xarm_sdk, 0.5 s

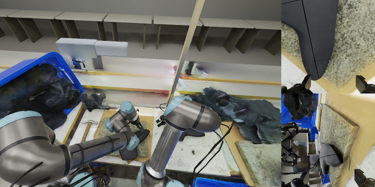R 445 -166 92, -52 81 -28, 15 -23 -96, 87. L 408 -15 125, 15 -22 -96, 76 65 -2, 87. Camera -47 -42 986, 68 3 -73, 6 -100 2
right.set_servo_cartesian([445.0, -165.8, 92.3, -106.0, 0.2, 32.6])
right.set_gripper_position(847)
left.set_servo_cartesian([407.8, -15.4, 125.4, -178.5, 15.5, 130.7])
left.set_gripper_position(845)

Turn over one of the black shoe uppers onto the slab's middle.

right.set_servo_cartesian([444.7, -165.7, 92.0, -106.0, 0.2, 32.7])
right.set_gripper_position(850)
left.set_servo_cartesian([369.0, -51.7, 103.5, -180.2, 18.1, 124.7])
left.set_gripper_position(850)
